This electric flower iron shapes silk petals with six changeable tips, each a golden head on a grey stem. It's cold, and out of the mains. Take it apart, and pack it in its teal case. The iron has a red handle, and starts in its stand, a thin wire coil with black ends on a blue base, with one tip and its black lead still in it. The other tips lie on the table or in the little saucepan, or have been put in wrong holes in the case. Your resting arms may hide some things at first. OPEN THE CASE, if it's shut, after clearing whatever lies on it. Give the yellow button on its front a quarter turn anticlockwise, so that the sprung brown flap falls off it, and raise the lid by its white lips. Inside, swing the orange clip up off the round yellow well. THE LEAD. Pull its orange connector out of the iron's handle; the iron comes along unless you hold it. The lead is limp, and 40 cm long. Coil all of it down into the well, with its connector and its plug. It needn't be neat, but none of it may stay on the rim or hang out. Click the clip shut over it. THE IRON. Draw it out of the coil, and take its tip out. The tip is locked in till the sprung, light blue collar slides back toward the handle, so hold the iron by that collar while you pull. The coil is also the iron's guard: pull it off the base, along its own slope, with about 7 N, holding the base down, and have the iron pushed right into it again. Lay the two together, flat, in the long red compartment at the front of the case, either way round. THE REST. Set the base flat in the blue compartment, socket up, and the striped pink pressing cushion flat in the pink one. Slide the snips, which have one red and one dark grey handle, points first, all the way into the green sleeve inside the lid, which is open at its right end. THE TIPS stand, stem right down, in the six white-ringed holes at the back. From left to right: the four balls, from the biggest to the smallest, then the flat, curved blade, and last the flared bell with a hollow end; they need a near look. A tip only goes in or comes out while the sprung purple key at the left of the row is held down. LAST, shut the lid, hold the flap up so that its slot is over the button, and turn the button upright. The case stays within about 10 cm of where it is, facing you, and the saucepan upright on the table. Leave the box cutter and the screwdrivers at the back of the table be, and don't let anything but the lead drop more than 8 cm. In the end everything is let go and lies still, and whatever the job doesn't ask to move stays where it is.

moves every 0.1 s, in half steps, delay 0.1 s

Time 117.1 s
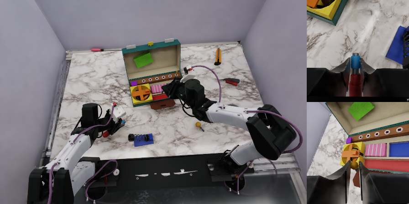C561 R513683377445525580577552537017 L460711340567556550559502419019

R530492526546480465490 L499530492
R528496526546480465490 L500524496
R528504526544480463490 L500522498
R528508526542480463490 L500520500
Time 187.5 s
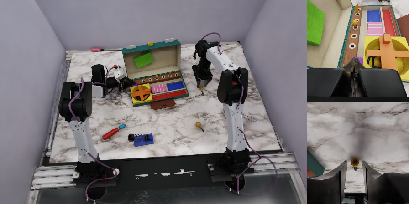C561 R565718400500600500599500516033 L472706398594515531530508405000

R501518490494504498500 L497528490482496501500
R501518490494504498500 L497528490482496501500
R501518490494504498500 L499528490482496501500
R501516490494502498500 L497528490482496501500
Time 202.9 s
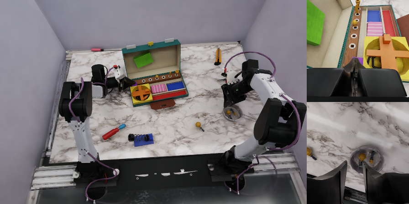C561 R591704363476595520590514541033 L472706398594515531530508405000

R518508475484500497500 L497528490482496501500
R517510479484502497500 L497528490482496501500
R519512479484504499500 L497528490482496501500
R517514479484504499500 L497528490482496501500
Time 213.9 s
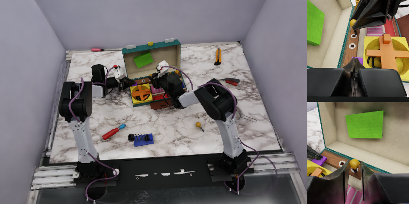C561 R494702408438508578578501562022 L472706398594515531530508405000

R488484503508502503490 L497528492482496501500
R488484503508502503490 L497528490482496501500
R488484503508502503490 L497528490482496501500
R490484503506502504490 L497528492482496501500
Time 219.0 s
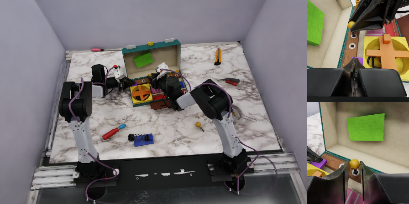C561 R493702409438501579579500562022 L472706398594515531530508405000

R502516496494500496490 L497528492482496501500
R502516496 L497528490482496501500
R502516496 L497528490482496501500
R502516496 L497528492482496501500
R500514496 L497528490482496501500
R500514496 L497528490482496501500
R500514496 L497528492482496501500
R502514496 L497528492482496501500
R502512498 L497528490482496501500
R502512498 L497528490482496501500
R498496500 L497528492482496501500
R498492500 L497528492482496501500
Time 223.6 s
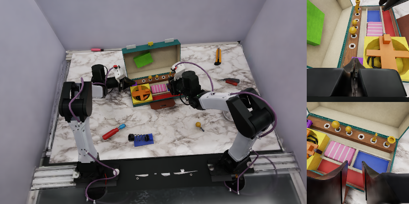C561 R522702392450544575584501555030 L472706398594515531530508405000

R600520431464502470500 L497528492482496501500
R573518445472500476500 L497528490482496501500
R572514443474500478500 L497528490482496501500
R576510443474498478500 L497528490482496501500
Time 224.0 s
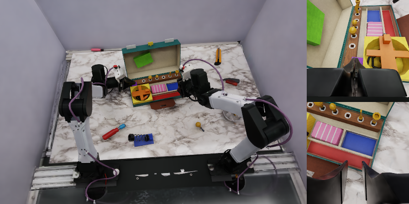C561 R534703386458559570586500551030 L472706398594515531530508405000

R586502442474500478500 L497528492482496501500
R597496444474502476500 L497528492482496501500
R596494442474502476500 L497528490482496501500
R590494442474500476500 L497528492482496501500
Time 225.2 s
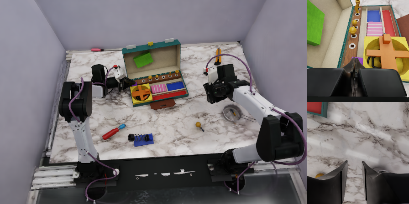C561 R573702370485587547590493543030 L472706398594515531530508405000

R589488458480502475500 L497528492482496501500
R592494460478502473500 L497528492482496501500
R590504460478502473500 L497528492482496501500
R586508462478502475500 L497528492482496501500
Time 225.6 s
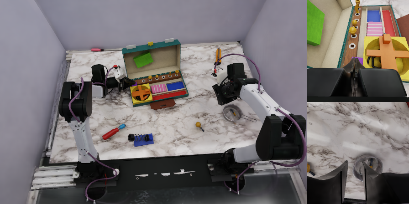C561 R585702366494591540591489540030 L472706398594515531530508405000

R578514465478502477500 L497528492482496501500
R564512470481502479500 L497528492482496501500
R552508475483500483500 L497528492482496501500
R545504477485500485500 L497528490482496501500
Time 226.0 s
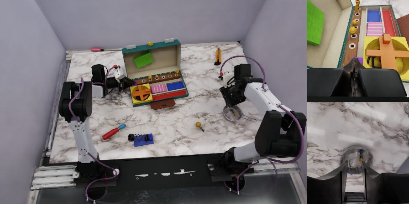C561 R595705363502595532591485538030 L472706398594515531530508405000

R539502479487500487500 L497528492482496501500
R529498482489498489500 L497528492482496501500
R525498482491500491500 L497528492482496501500
R525498482491502493500 L497528492482496501500
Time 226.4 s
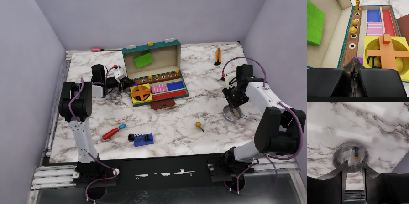C561 R599706362505596529591484537030 L472706398594515531530508405000

R527500482490504495500 L497528492482496501500
R527504482490504495500 L497528492482496501500
R525504482490502495500 L497528490482496501500
R517498485492500495500 L497528492482496501500
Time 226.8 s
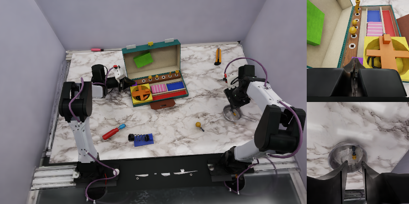C561 R602708361506596527593484535030 L472706398594515531530508405000

R513496487494500494500 L497528492482496501500
R511494487494498494500 L497528490482496501500
R511494487494498494500 L497528492482496501500
R511492487494498494500 L497528492482496501500
R511492487494498494500 L497528492482496501500
R509494489496498494500 L497528490482496501500
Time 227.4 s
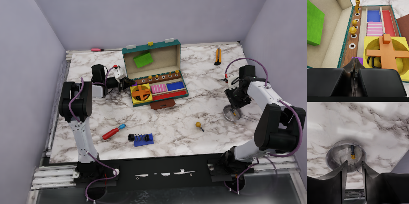C561 R603708361507596526593484534030 L472706398594515531530508405000

R505496490 L497528490482496501500
R503498492 L497528492482496501500
R502498494 L497528492482496501500
L497528492482496501500
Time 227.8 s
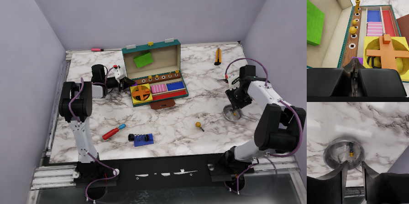C561 R604708360509597524592483535030 L472706398594515531530508405000

L497528492482496501500
L497528492482496501500
L497528492482496501500
L497528492482496501500
R498508500502498500500 L497528492482496501500
R498518498500496500500 L497528492482496501500
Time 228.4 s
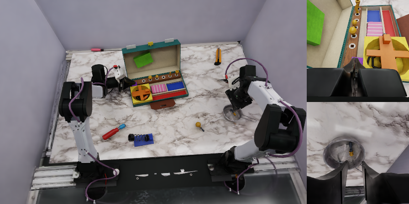C561 R604707360509597524592483535030 L472706398594515531530508405000

R498530496500494500500 L497528492482496501500
R498536496500492500500 L497528492482496501500
R498540498500492502500 L497528492482496501500
R498538504 L497528492482496501500
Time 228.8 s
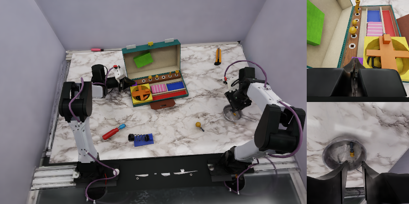C561 R604710358509597523591482538030 L472706398594515531530508405000

R498530506 L497528490482496501500
R496532506 L497528492482496501500
R494536504 L497528492482496501500
R494540500 L497528492482496501500
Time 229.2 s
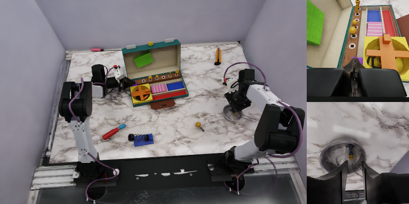C561 R604712359510596525590481539030 L472706398594515531530508405000

R494542498 L497528492482496501500
R494540500 L497528490482496501500
R494538500 L497528492482496501500
R492532503 L497528492482496501500
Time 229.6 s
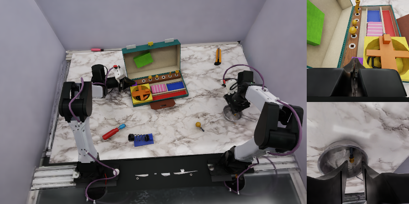C561 R605715359510596525590481539030 L472706398594515531530508405000

R492526501 L497528492482496501500
R492522501 L497528492482496501500
R492522499 L497528492482496501500
R492522497 L497528492482496501500
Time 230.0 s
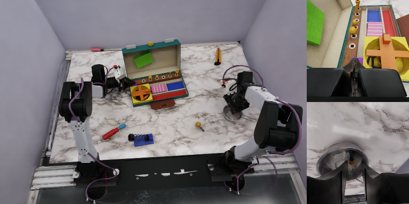C561 R605716359510596526590481539030 L472706398594515531530508405000

R492522497 L497528492482496501500
R492518497 L497528492482496501500
R494510500 L497528492482496501500
R496504502 L497528492482496501500
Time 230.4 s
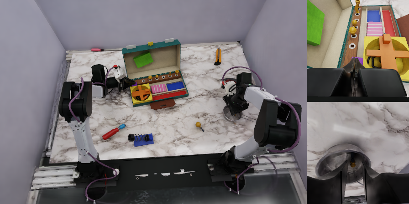C561 R604718359509597524590482539030 L472706398594515531530508405000

L497528492482496501500
L497528492482496501500
L497528492482496501500
L497528492482496501500
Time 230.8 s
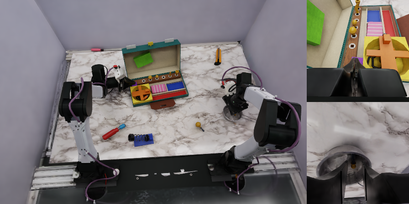C561 R604719359508597525590483539030 L472706398594515531530508405000

L497528492482496501500
R500502496500500498491 L497528492482496501500
R498502494500500498491 L497528492482496501500
R497502492500500500494 L497528492482496501500
R498500494 L497528492482496501500
L497528492482496501500
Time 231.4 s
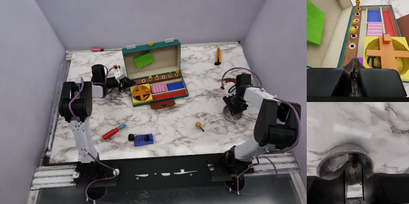C561 R604720358508597524590483539021 L472706398594515531530508405000

L497528492482496501500
R500498498502502498479 L497528490482496501500
R500498498500502498479 L497528492482496501500
R500496500500502498488 L497528492482496501500
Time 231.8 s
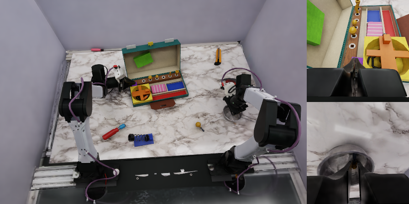C561 R604720358507597524590483539012 L472706398594515531530508405000

R500496500500502498490 L497528492482496501500
R502496500500502498490 L497528492482496501500
R502496500500502498490 L497528492482496501500
R499482492496502500490 L497528492482496501500
R499466482492502501490 L497528492482496501500
R499448482492500501490 L497528492482496501500
R500430494 L497528492482496501500
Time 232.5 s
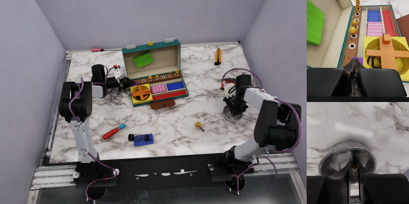C561 R603719356507598521591485540011 L472706398594515531530508405000

R502420506502504498490 L497528492482496501500
R504420504502506498490 L497528492482496501500
R494432498500522498490 L497528492482496501500
R482440493498536498490 L497528492482496501500
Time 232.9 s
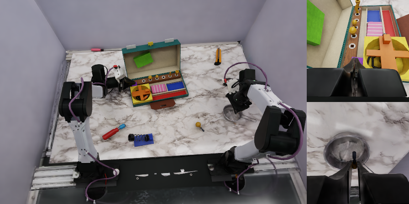C561 R603709356508597522591484538011 L472706398594515531530508405000

R460456501500548498490 L497528492482496501500
R445466510504554498490 L497528492482496501500
R435476512506562498490 L497528492482496501500
R435484512504566498490 L497528492482496501500
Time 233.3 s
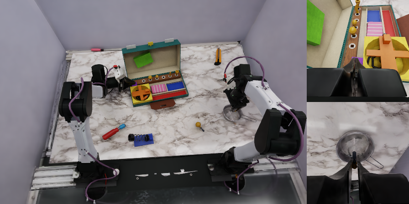C561 R596704356512597520596484521011 L472706398594515531530508405000

R435492514504568498490 L497528492482496501500
R437498514502566498490 L497528492482496501500
R435502514502564498490 L497528492482496501500
R435504516502564498490 L497528492482496501500
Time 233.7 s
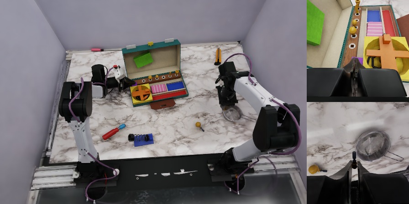C561 R585703358517597517599484495011 L472706398594515531530508405000

R435508518504564498490 L497528492482496501500
R435512516504562498490 L497528492482496501500
R437516514502562498490 L497528492482496501500
R437518514502562498490 L497528492482496501500
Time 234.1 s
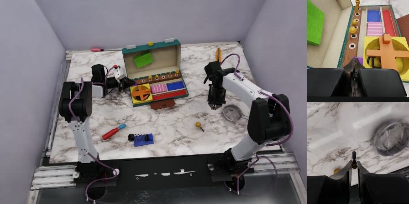C561 R573706359520597513594485470011 L472706398594515531530508405000

R437522516502560496490 L497528492482496501500
R439524516500558496490 L497528492482496501500
R459516513500542496490 L497528492482496501500
R467514514502536496490 L497528492482496501500
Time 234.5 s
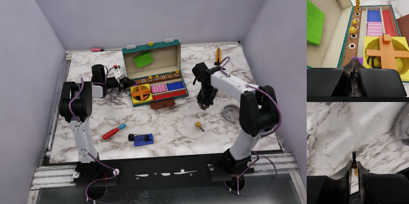C561 R562710361522597508584485448011 L472706398594515531530508405000

R471512514502530496490 L497528492482496501500
R473510516502524496490 L497528492482496501500
R479516511500512496490 L497528492482496501500
R488520503496502494490 L497528492482496501500
